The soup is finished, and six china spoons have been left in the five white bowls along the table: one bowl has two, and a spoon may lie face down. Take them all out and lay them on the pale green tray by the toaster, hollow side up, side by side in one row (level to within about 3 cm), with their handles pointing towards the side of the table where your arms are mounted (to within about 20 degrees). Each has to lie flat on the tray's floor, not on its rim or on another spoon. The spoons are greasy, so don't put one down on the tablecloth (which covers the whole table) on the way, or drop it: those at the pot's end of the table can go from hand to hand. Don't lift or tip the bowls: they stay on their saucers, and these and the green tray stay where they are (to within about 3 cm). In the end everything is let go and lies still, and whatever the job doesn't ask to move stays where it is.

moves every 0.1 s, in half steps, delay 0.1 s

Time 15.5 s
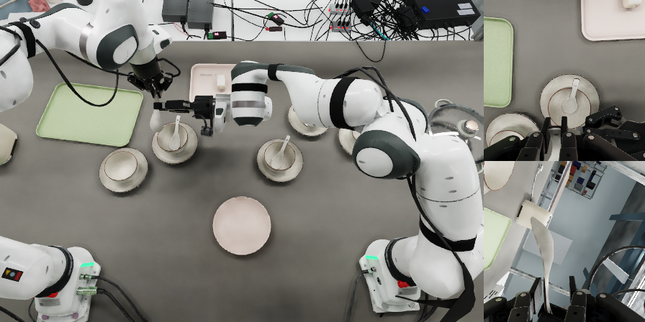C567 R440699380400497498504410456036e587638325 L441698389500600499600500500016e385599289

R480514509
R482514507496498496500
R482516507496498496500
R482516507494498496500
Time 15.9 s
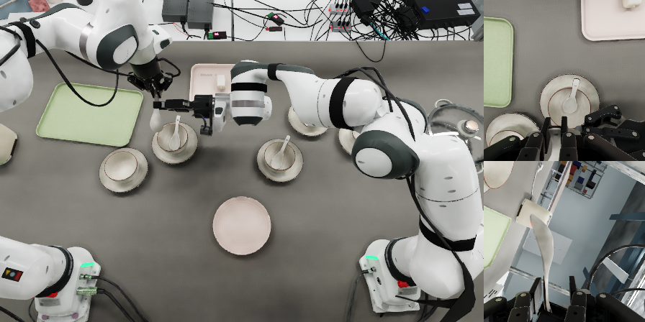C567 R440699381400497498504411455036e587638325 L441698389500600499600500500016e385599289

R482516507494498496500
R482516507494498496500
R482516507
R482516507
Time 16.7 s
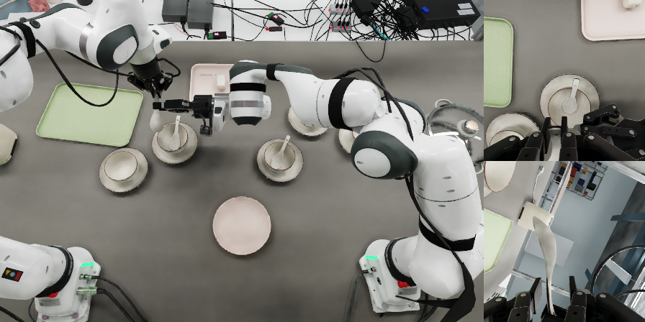C567 R439700381400498497503410457036e586639325 L441698389500600499600500500016e385599289

R490502508
R496498506
R498494506
R498494504
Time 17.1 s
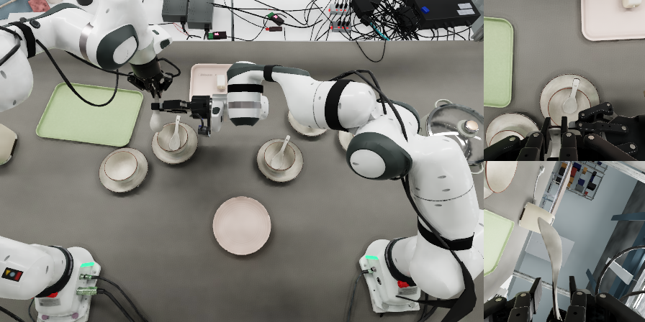C567 R437701381400498497503409458036e585642325 L441698390500600499600500500016e385599289

R500494504
R500494502
R500496502
R500496502
R500496502
R500496502
R500496502502500500464
R500496502502500500464
R500496502502500500465
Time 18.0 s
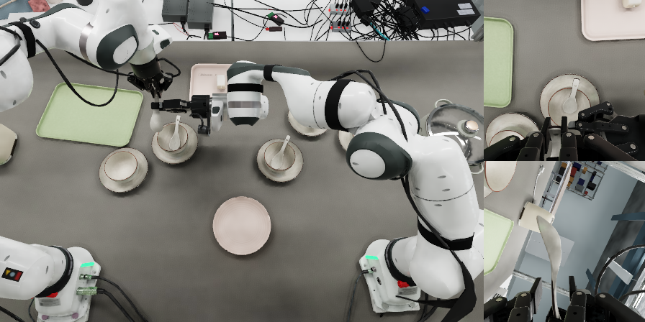C567 R437701382400498497503409458028e585642325 L441698389500600499600500500016e385599289

R500498500502500500480
R500496500500500500494
R500498500500500500495
R500498500500500500495
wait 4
L498502498500498500524
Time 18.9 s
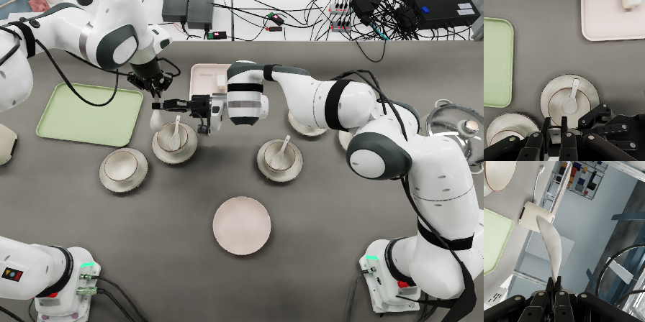C567 R437701382400498497503409458005e585642325 L441698390500600499600500500016e385599288

L500502498500498500524
L500502498500498500524
L500502500500500500515
hold
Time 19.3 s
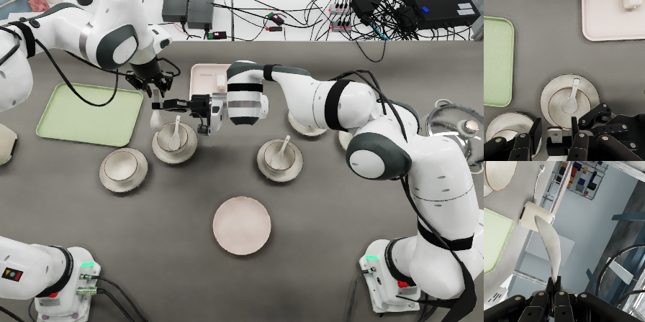C567 R437701382400499497502409458005e585642325 L440698389500600499600500500039e385599288

hold
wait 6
R502504502520500501495 L500492500
R500510506538502501495 L500482502
R499516514564502502495 L498466506502498502500
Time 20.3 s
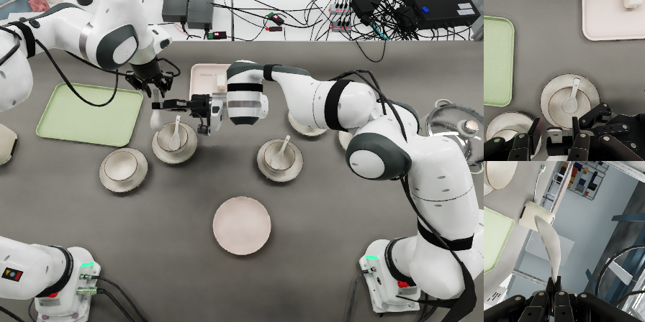C567 R437701382400499497502411454005e585642325 L440698389500600499600500500040e385599288

R497520518580502503495 L498448508502496504500
R495522526598502506495 L498448510502494504500
R491522534608500506495 L498452512
R488520542620500509495 L502470510
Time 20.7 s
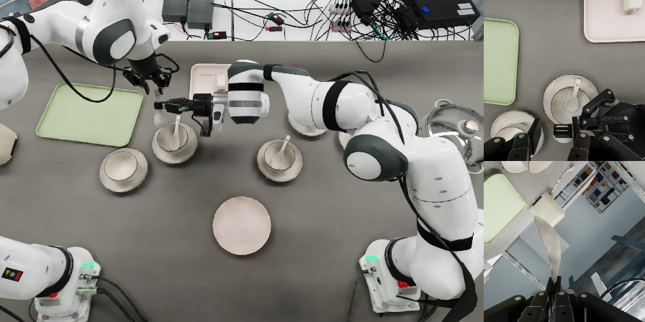C567 R438703385400500498502436423005e584643325 L440693390499600500600501502040e384599287

R488516548628500509495 L502482508
R488508550634500507495 L502490506
R488502550638500507495 L502492506
R486492547640500507495 L502492506
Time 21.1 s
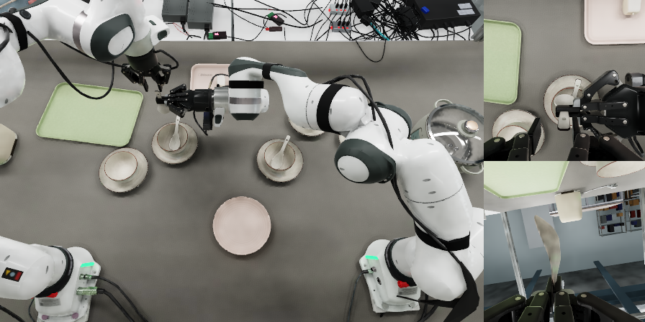C567 R438705391400499498502495400005e582648325 L440691390498600500600502502040e384599287

R486484544638500507495 L502492506
R487478538634500505495 L502492506
R489474532628500505495 L502492506
R491474524618498505495 L502494506
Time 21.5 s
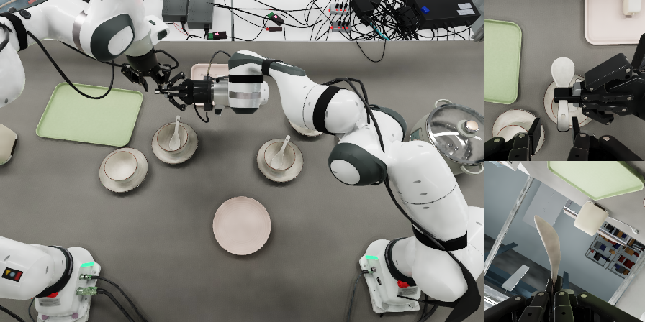C567 R438702398400499499500560420005e580651326 L440691390498600500600502503040e384599287

R491474518608498504495 L504496506
R494478512594498504495 L504500504
R494480508582498503495 L504504504
R494490502556498504495 L504504504
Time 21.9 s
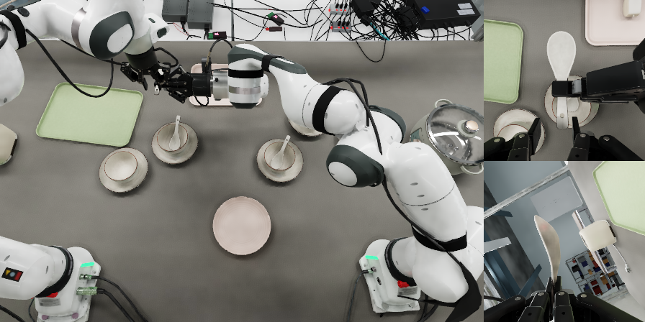C567 R437698401400499498500592461005e580651325 L439690390498600500600502503040e384599287

R496496500532498503495 L504504504
R496500498516498503495 L504504504
R498502498510498502495 L504504504
R498502498508498502495 L504504504
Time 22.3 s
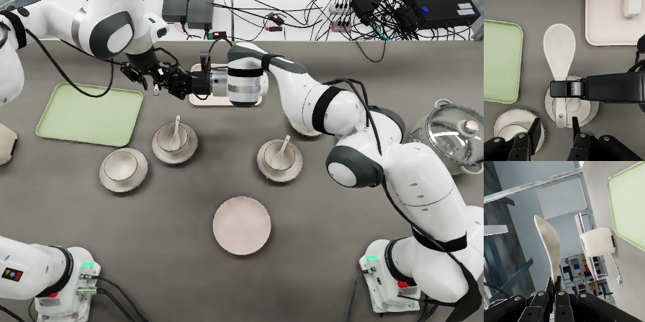C567 R437696402400499498499597476005e579651325 L439690390498600500600502503040e384599287

R498502498508498502495 L504504504
R498502500506498502495 L504504504
R498502500506498502495 L504504502
R498502500506498502495 L502504502
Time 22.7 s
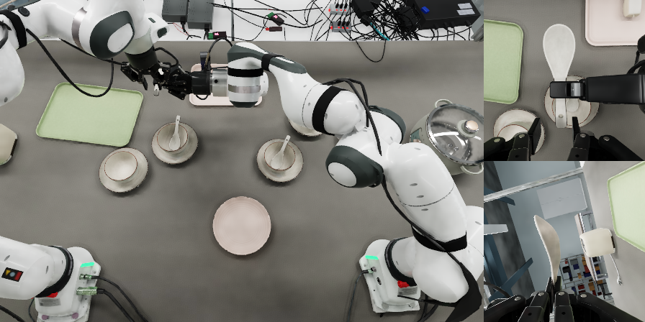C567 R437696402400499498499597477005e579651325 L440690391498600500600502503040e384599287

R498502498506498502495
R498502498506498502495
R498502498506498502495
R498502498506498502495
R498502498506498502495
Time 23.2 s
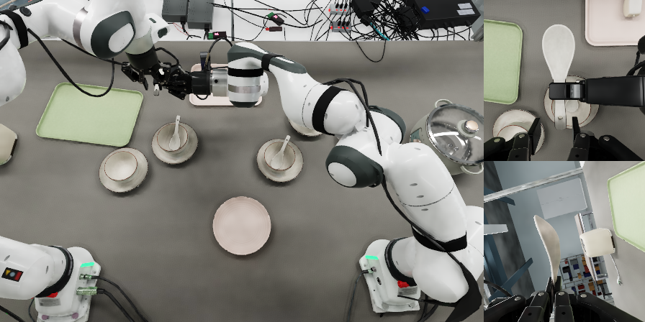C567 R437696402400498498499597477005e579651325 L440690391498600500600502503040e384599288

R498504500
R498504500
R498504502
hold
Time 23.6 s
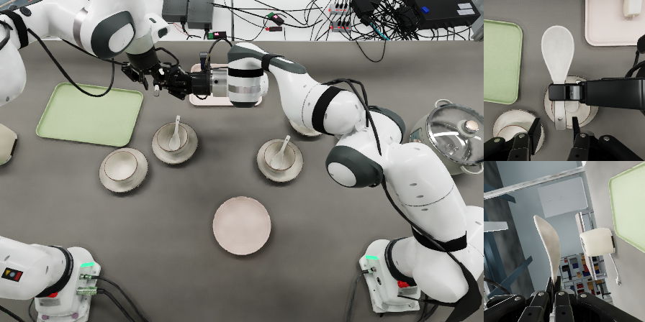C567 R437697401400498497499598479005e579652325 L440690391498600500600502503040e385599288

hold
hold
hold
hold
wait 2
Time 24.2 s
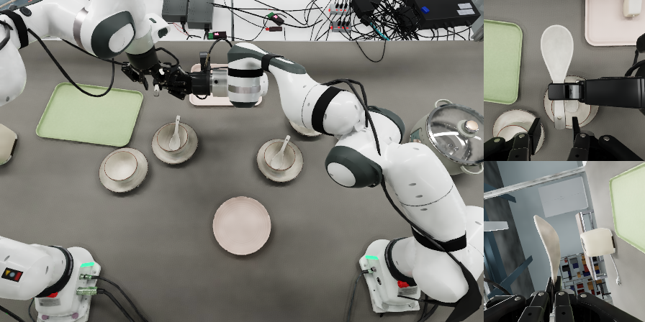C567 R437697401400498497498598479005e579652325 L440690391498600500600502503040e385599288

hold
hold
hold
hold
